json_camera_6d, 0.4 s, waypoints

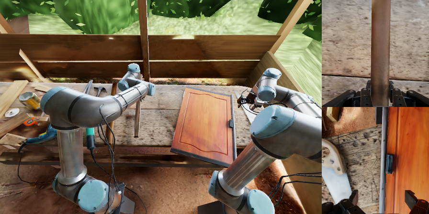R 601 10 987, -2 62 78, -97 -20 14, 88. L -179 -55 1116, -2 63 78, 100 -3 5, 34. Camera 939, 2 -62 -78
{"right": {"position": [0.601, 0.010, 0.987], "rotation": [-0.246, 0.756, -0.606, -0.969, -0.202, 0.142], "gripper": 0.088}, "left": {"position": [-0.179, -0.055, 1.116], "rotation": [-0.049, -0.778, 0.626, 0.999, -0.025, 0.046], "gripper": 0.034}}

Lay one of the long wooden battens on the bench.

{"right": {"position": [0.601, 0.010, 0.987], "rotation": [-0.246, 0.757, -0.606, -0.969, -0.201, 0.142], "gripper": 0.088}, "left": {"position": [0.012, -0.035, 1.115], "rotation": [0.255, -0.748, 0.613, 0.967, 0.212, -0.144], "gripper": 0.000}}
